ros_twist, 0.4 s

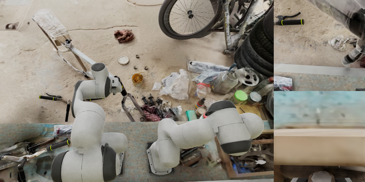R 51 -692 239, -18 1 -98, 4 -100 -2, 25. L 324 181 453, -2 -2 -100, 4 -100 2, 78. Camera -175 16 1390, 48 -3 -88, -3 -100 2

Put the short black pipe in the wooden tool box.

right_twist: {linear: {x: 0.000, y: -0.003, z: 0.002}, angular: {x: -0.01, y: -0.01, z: 0.00}}
right_gripper: {position: 0.046}
left_twist: {linear: {x: 0.000, y: 0.000, z: 0.000}, angular: {x: 0.00, y: 0.00, z: 0.00}}
left_gripper: {position: 0.078}
